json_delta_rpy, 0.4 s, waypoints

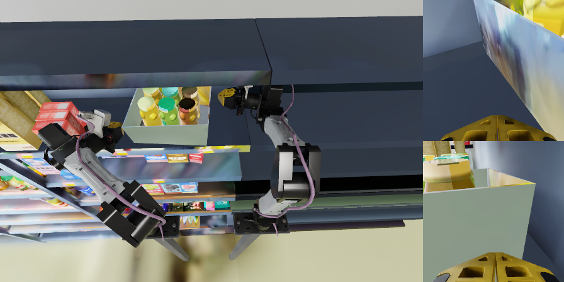R 363 -67 76, 26 97 -1, 96 -26 -2, 0. L 269 285 41, 85 -47 -25, -49 -87 -2, 0. Camera -178 -10 576, 57 -2 -82, -4 -100 0

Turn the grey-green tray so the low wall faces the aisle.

{"right": {"position": {"x": 0.7, "y": 0.2, "z": 1.1}, "rotation": {"roll": 0.0, "pitch": 0.1, "yaw": 0.3}}, "left": {"position": {"x": -2.7, "y": -4.9, "z": 1.4}, "rotation": {"roll": -0.9, "pitch": 0.4, "yaw": -0.6}}}
